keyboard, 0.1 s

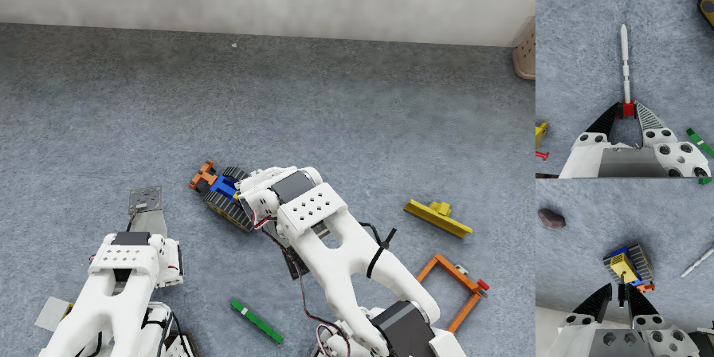R -9 471 187, -21 91 35, -88 -3 -47, 8. L -108 540 102, 0 100 0, 98 0 18, 11. Camera 553, 3 91 41, 100 -3 0

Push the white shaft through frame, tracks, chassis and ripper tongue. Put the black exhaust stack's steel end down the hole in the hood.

R> d1 x8 L> x11
